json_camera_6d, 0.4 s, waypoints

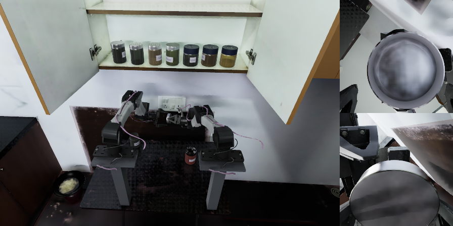R 4 49 1487, -96 -8 26, 25 12 96, 77. L -28 44 1469, 96 13 26, 11 -99 7, 89. Camera 1141, 0 -81 -58
{"right": {"position": [0.004, 0.049, 1.487], "rotation": [0.104, -0.990, 0.096, 0.254, 0.120, 0.960], "gripper": 0.077}, "left": {"position": [-0.028, 0.044, 1.469], "rotation": [-0.271, 0.040, 0.962, 0.110, -0.991, 0.073], "gripper": 0.089}}

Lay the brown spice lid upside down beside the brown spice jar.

{"right": {"position": [0.004, 0.049, 1.487], "rotation": [0.100, -0.990, 0.095, 0.251, 0.118, 0.961], "gripper": 0.036}, "left": {"position": [-0.012, 0.050, 1.488], "rotation": [-0.284, 0.067, 0.956, 0.107, -0.989, 0.101], "gripper": 0.090}}
